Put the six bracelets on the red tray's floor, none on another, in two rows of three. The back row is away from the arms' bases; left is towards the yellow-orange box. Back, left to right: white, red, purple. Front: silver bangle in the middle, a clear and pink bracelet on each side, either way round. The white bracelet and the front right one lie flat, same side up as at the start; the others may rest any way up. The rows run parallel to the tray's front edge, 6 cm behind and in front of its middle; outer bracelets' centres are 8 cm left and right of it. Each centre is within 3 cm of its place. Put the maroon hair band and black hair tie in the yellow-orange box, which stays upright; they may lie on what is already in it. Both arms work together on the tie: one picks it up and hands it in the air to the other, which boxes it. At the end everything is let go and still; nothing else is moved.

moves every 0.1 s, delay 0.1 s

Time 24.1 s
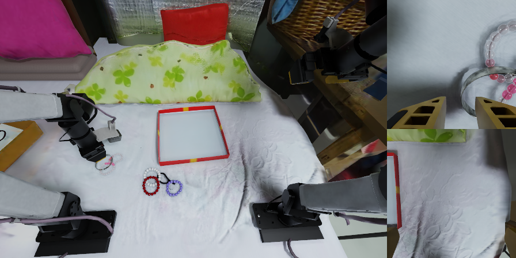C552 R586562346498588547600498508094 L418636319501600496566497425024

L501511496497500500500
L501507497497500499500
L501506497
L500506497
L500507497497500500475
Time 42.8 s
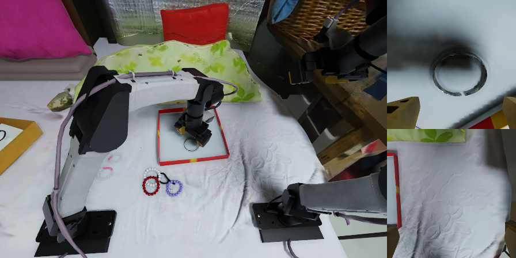C552 R586562346498588547600498508094 L505625334497600495581499441073

L501491499
L501492498
L501492498
L500493498
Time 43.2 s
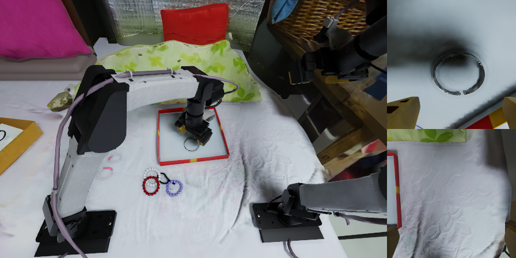C552 R586562346498588547600498508094 L505624335498600496580499441073

L500496497
L499500497
L499504497
L498504497
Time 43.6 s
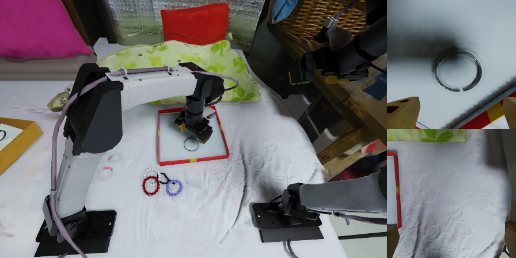C552 R586562346498588547600498508094 L505622335500600498580499440073

L498504497
L499503498
L500502499
hold
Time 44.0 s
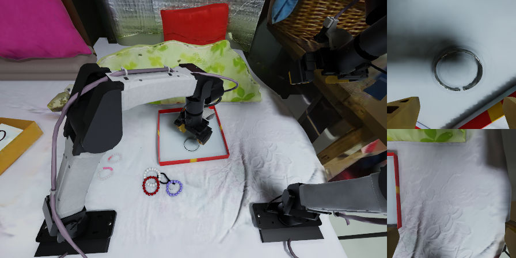C552 R586562346498588547600498508094 L505622334499600497580499440073

hold
L489502495499501500500
L478502490
L470500486500502500492
L467496487501503499492
L463496489502502499492
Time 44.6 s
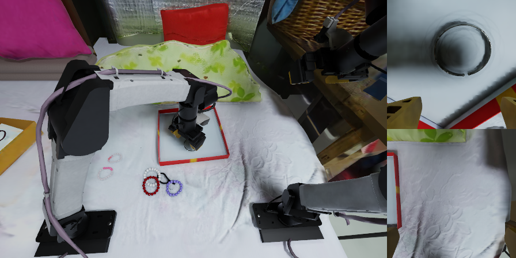C552 R586562346498588547600498508094 L498624329498600495578498438067

L462499489501502499500
L461500488501502500494
L462501488501503500500
L463501488501503499493
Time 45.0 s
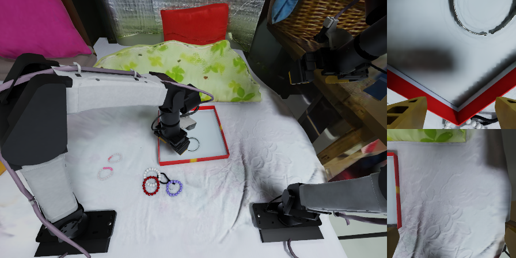C552 R586562346498588547600498508094 L485624323499600495577498436058

L463501489501503499495
L462501488501503500494
L463502488501503500500
L463502488501503500494
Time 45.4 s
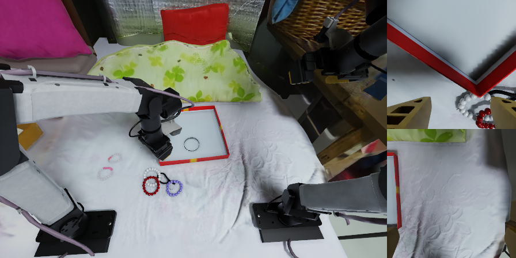C552 R586562346498588547600498508094 L472624317499600495575498434050

L463503488501503500495
L463503488501504500493
L463503488501504500495
L463503488500504500494
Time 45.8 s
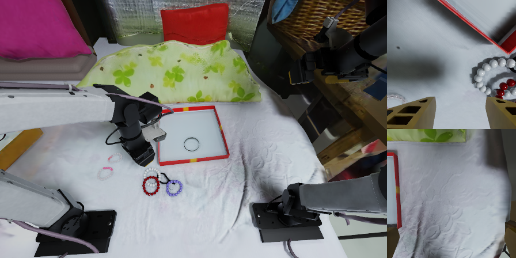C552 R586562346498588547600498508094 L460624311500600496574497433042

L463503487500504500500
L463503486500505500494
L463503485500505501495
L465503485499505501493
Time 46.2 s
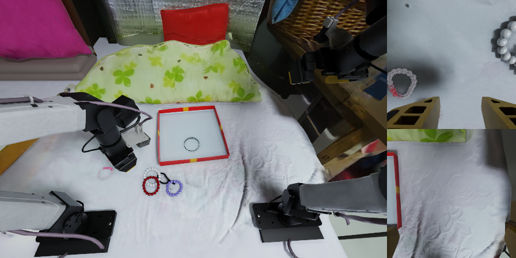C552 R586562346498588547600498508094 L447624306501600497573498431034

L469503487499505501495
L474503489499505501500
L483503494499504501500
L486503494498504501500
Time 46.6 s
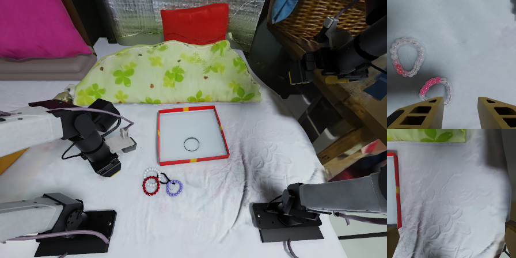C552 R586562346498588547600498508094 L438625302501600498571498429029

L486503494498503501500
L486502494
L488502495
L490502495
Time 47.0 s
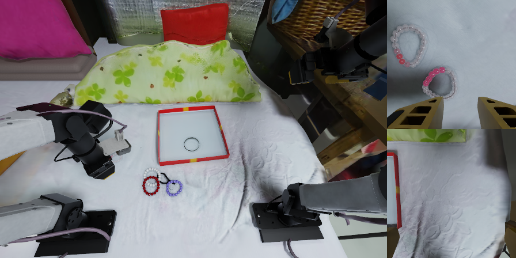C552 R586562346498588547600498508094 L434625301501600498569498428029

L490503495
L490503495
L490502495
L493502496
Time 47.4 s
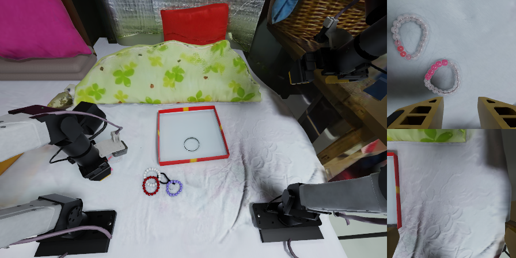C552 R586562346498588547600498508094 L432625300501600498569498427029

L495502497
L497502498
L497502498
L497502498
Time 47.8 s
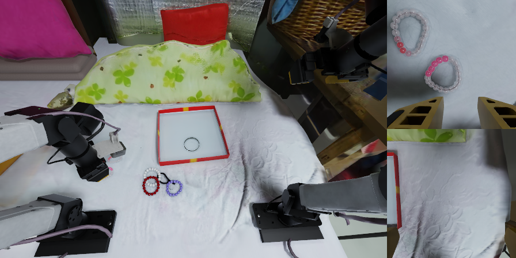C552 R586562346498588547600498508094 L431625299501600498568498427029

L497502498
L498502498
L499501499
hold
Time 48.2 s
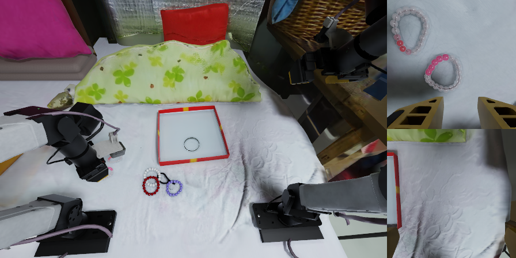C552 R586562346498588547600498508094 L430625299501600498568498427029

hold
hold
hold
hold
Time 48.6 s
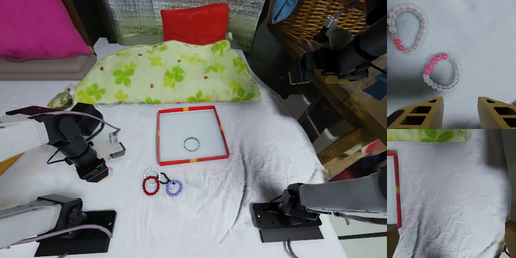C552 R586562346498588547600498508094 L430626299501600496568497427029

L499512500500502500500
L498524499500504500500
L498531496499504500500
L499530496
L499523497
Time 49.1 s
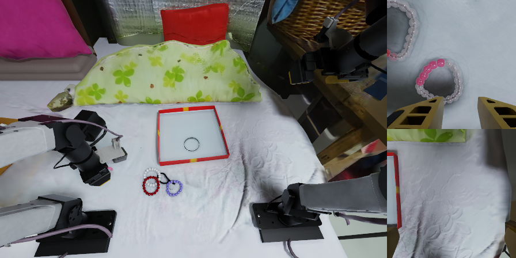C552 R586562346498588547600498508094 L430633298501600496567496426029

L499518497498501501500
L500511497
L500506498498500501500
L500504498
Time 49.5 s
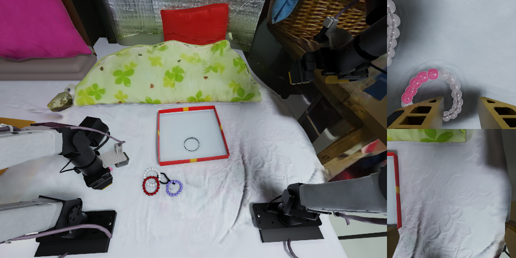C552 R586562346498588547600498508094 L429638297500600494566495425029

L501504498
L501505499499501500471
L501505499499501500471
L503505495497501498491
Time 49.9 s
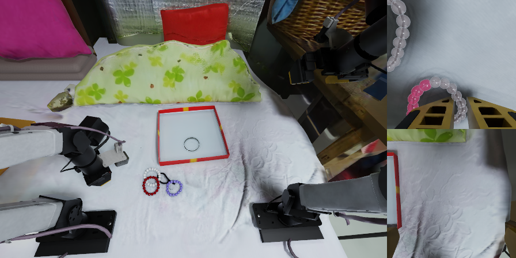C552 R586562346498588547600498508094 L428638298498600496566498425008

L503503495498500498493
L503503494497500498493
L503503495498500498493
L504495501501500498493
L505486507504500497493
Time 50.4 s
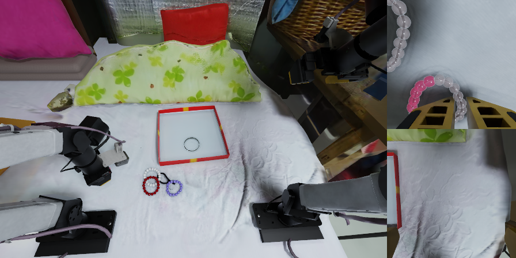C552 R586562346498588547600498508094 L428638298498600496566498425008

L505475506504500497493
L506465511505501497493
L505460513506501497493
L505460511505500497493
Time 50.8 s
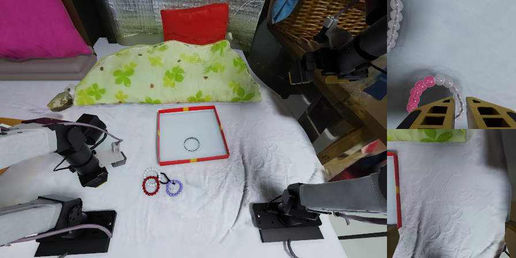C552 R586562346498588547600498508094 L428632295498600492566495425008

L505471511505500497493
L505482513506500497493
L505489512506500498493
L505490510505501498493
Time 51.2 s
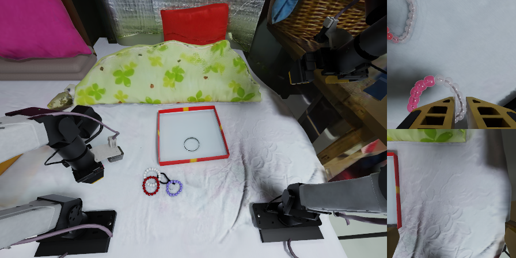C552 R586562346498588547600498508094 L428626296498600492566495425008

L505490510505501498493
L505490511505501498493
L504492509504500498493
L503496505503500498493
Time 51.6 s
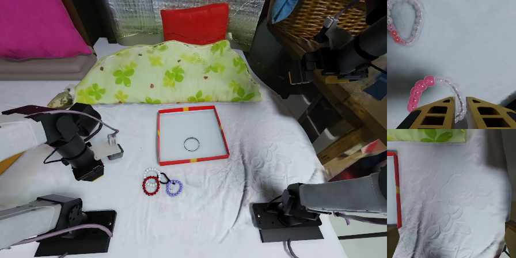C552 R586562346498588547600498508094 L429624297499600495566497425008

L502498502
hold
hold
hold
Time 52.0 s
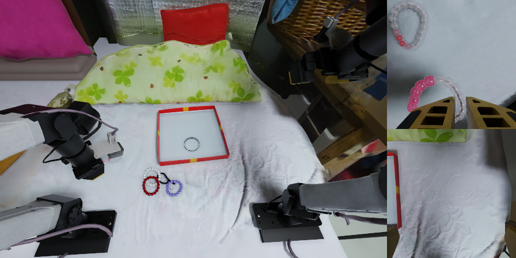C552 R586562346498588547600498508094 L429624298500600496566497425008

hold
L511500506500499500493
L523499511500498500493
L533499515499496500493
L536500518499493501493
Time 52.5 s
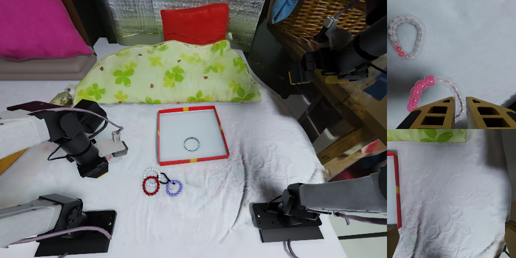C552 R586562346498588547600498508094 L434623300500600496564497423008

L537500519500491501493
L538501518500490500493
L537501518500489500493
L537501518500489501493
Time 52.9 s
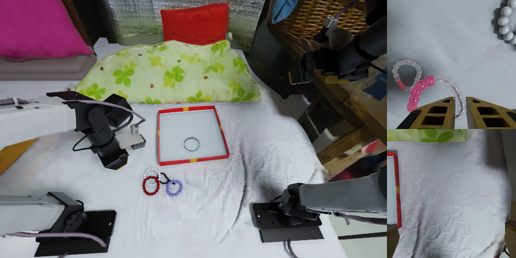C552 R586562346498588547600498508094 L446622306500600496566497425008

L538501518499490501493
L538501518500491501493
L538502518500491501493
L538502518500492501493
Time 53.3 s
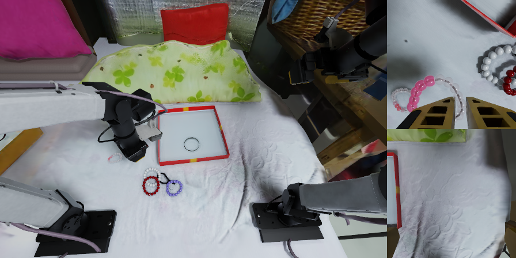C552 R586562346498588547600498508094 L459622313500600496571497430008

L538503518500492501493
L538503517500492501493
L537503516499492501493
L537503516499492502493
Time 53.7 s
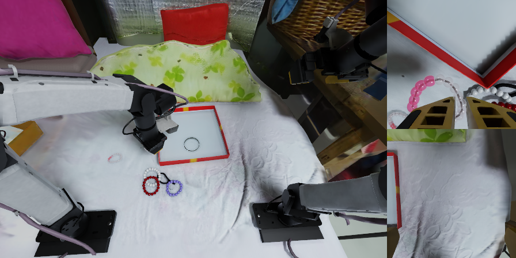C552 R586562346498588547600498508094 L473621320501600498574498433008

L535512513498493503493
L533520511497493503493
L522534504497494504493
L512543500497494505493
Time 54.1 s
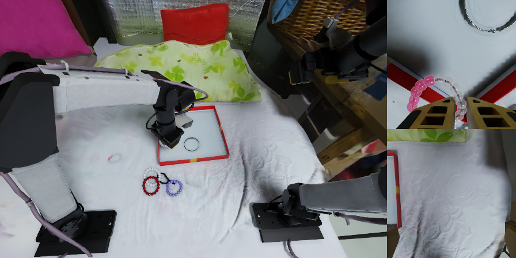C552 R586562346498588547600498508094 L485624325501600497578497437008

L505535497497495504493
L497536492496497505493
L493538490497498505493
L491534487496499506493
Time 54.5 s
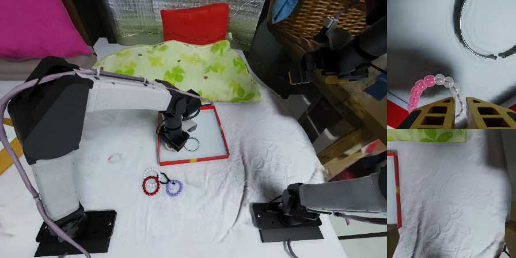C552 R586562346498588547600498508094 L489632327501600497580497440008

L488527485495499507493
L494511494498499503518
L498500501501498500518
L498498501501498500513
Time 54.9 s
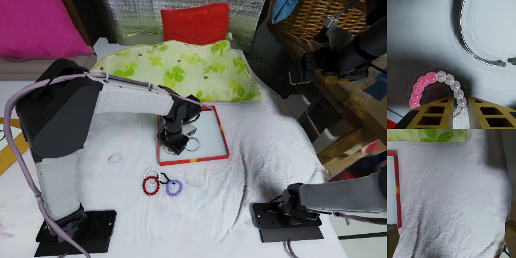C552 R586562346498588547600498508094 L489636326499600495580498440017

L498496501
L499487500
L499478500
L501463502
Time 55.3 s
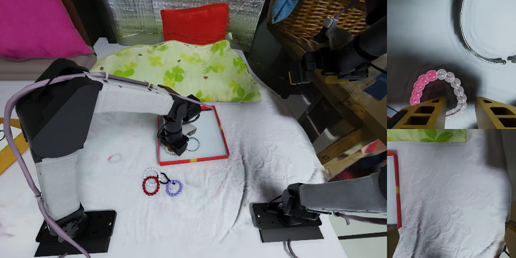C552 R586562346498588547600498508094 L488635325499600494580498440024

L502452504503499498500
L504463506504499498500
L503479505504499498500
L500494502
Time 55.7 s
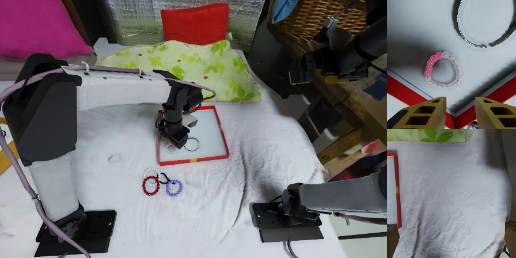C552 R586562346498588547600498508094 L489623326500600495580497440024

L497498500
L497498500
L497498500
L498498500
L498498500
L498498500
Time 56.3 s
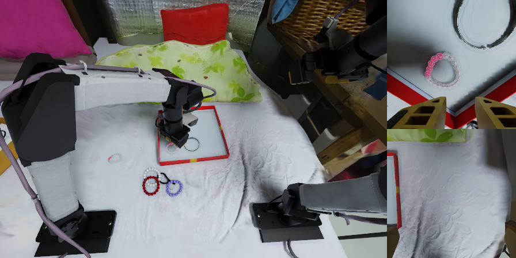C552 R586562346498588547600498508094 L489622326500600496581497441024

L499499500
hold
L498501500
L498501500
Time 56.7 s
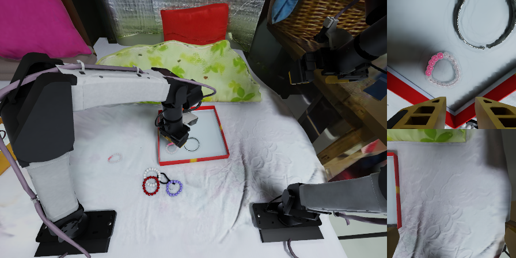C552 R586562346498588547600498508094 L489622327500600496581498441024

L498501500
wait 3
L488502498500503500500
L477503497500506500500
L466503496499509500500
L461504500500511500500
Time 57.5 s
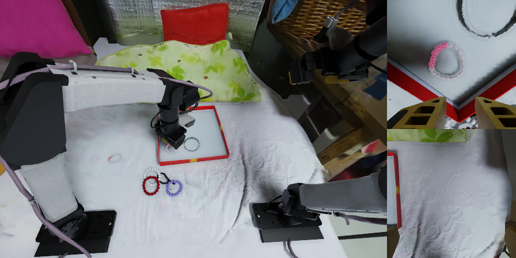C552 R586562346498588547600498508094 L485622325499600496580498440024

L460505500500513500500
L460506498500514500500
L460506498499515500500
L460506498499515500500
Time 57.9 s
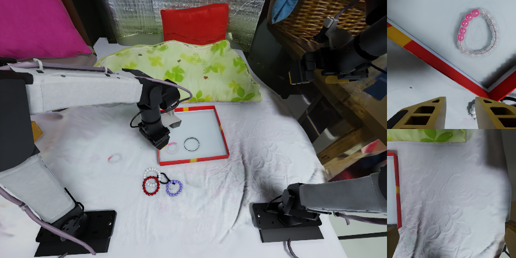C552 R586562346498588547600498508094 L472622324500600496574498433024

L461507498499515500500
L461507497500516500500
L461507497500516500500
L461507497499516500500
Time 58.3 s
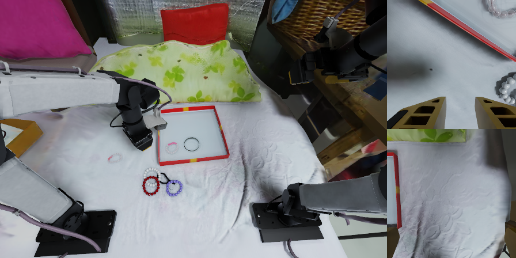C552 R586562346498588547600498508094 L458622324500600496567497426024

L461507497499516500500
L461507497499516500500
L475506498499514500500
L477506498499513500500
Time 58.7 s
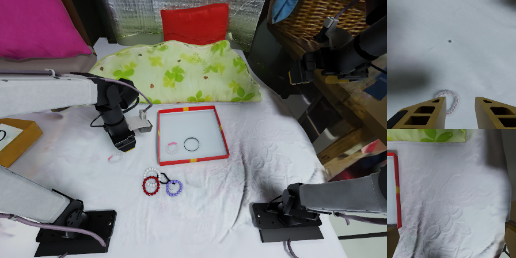C552 R586562346498588547600498508094 L445623323499600496559497419024

L478507497499512499500
L476507497499511499500
L485506498499509499500
L488506498499508499500
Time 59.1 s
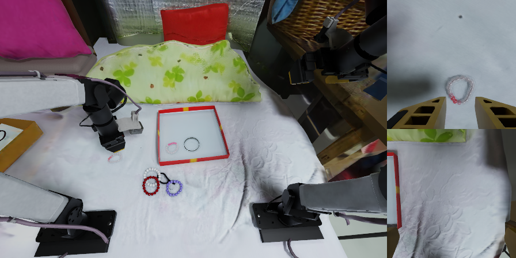C552 R586562346498588547600498508094 L437623323499600497552498414024

L489506498499507499500
L488506497499506499500
L490506498499506499500
L490506498498506499500
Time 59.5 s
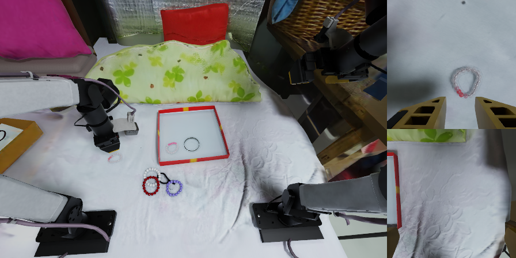C552 R586562346498588547600498508094 L434623323499600497548498412024

L491506498499505499500
L491506497499505499500
L492506497499505499500
L495506498499504499500
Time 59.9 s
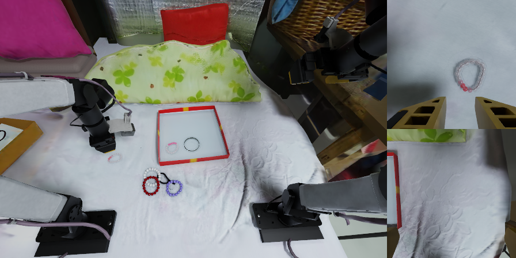C552 R586562346498588547600498508094 L431624323499600497545498411024

L498506499498503499500
L499506498
L499506498
L499505498
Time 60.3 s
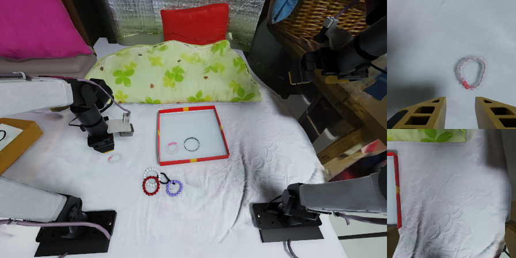C552 R586562346498588547600498508094 L430624323499600497543498410024

L499505498
L500505498
L501505498
L501505499
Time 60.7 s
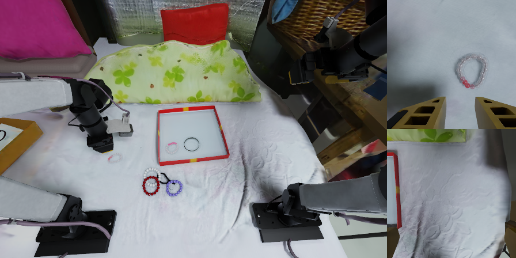C552 R586562346498588547600498508094 L429624323499600497542498409024

L501504499
L501503499
hold
hold
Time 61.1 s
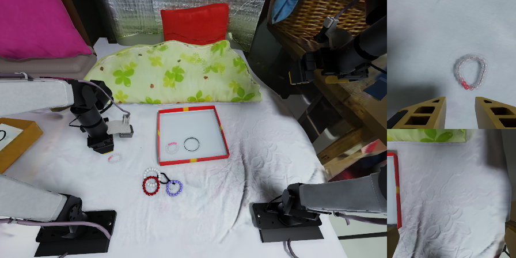C552 R586562346498588547600498508094 L429625322499600495542496409024

hold
hold
L500512501
L500525501
L500531498
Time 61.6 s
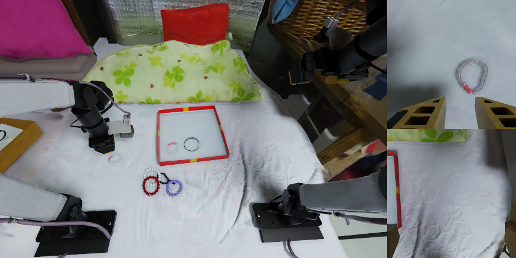C552 R586562346498588547600498508094 L430627324500600497542497409024

L499529496
L499522496
L499518496498499500500
L500512496497499500500
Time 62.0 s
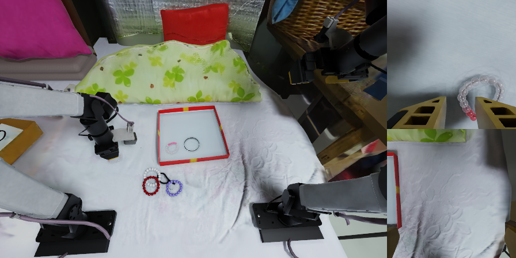C552 R586562346498588547600498508094 L430637323500600496542496409024

L500507497497500500500
L500506497
L500506497
L500506497497500500475
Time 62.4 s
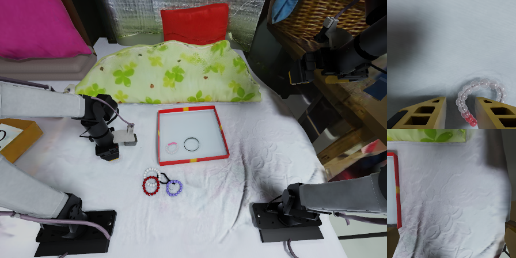C552 R586562346498588547600498508094 L430638323500600495542496409024

L500507497497500500475
L502507493496500500493
L502506493496500500493
L502506493496500500493
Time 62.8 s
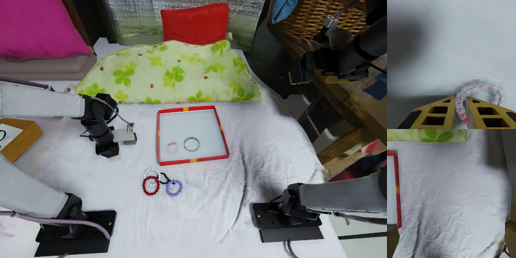C552 R586562346498588547600498508094 L429638324499600497542498409007

L502506492495500500493
L502496498498500500493
L503486505501500499493
L503475504
L503464508504500499493
L503456511506500500493
L502453512506500500493
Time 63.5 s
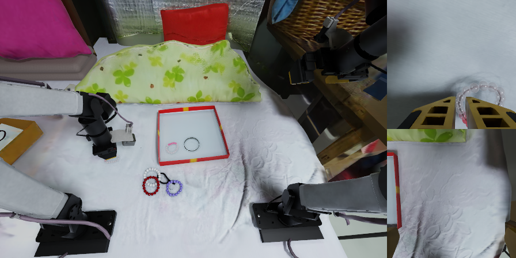C552 R586562346498588547600498508094 L429634320499600491542492410007

L502465512506500500494
L502477513507500500494
L502484511506500500494
L502485510505500500494
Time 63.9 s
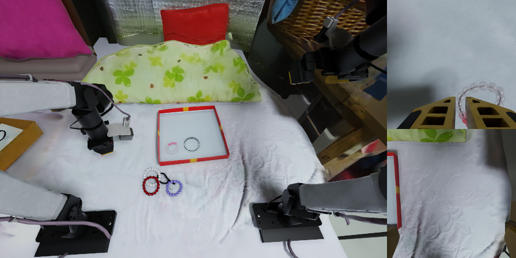C552 R586562346498588547600498508094 L429627321499600491542492410007

L502485511506500500494
L502485512506500500494
L502488510505500500494
L501493505
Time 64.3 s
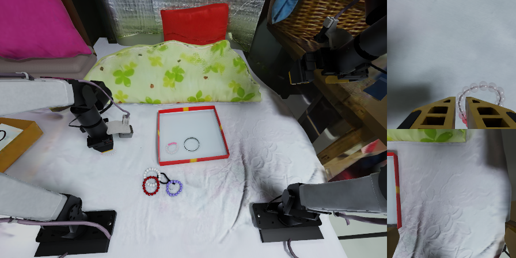C552 R586562346498588547600498508094 L429625323500600495542495410007

L500498501
hold
hold
L512499502501499500494
L523499505501499499494
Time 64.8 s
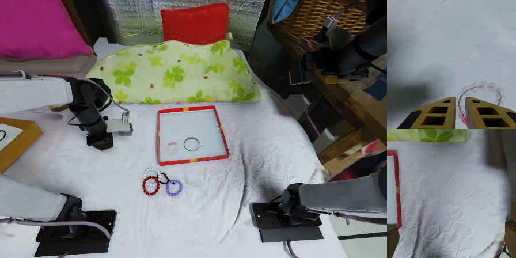C552 R586562346498588547600498508094 L430624323500600496543496410007

L535499507501498498494
L539500507501496498494
L542504505499495497494
L543506505498494497494
